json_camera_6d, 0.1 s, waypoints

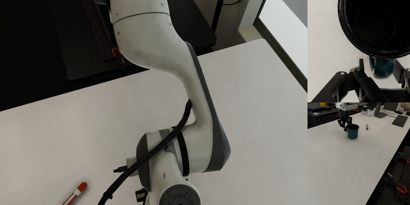R 17 243 764, -7 23 97, 97 -20 11, 49. Camera 825, 0 -51 -86
{"arm": {"position": [0.017, 0.243, 0.764], "rotation": [-0.223, -0.953, 0.207, 0.973, -0.203, 0.113], "gripper": 0.049}}

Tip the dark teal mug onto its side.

{"arm": {"position": [0.017, 0.248, 0.767], "rotation": [-0.228, -0.950, 0.213, 0.971, -0.206, 0.122], "gripper": 0.048}}
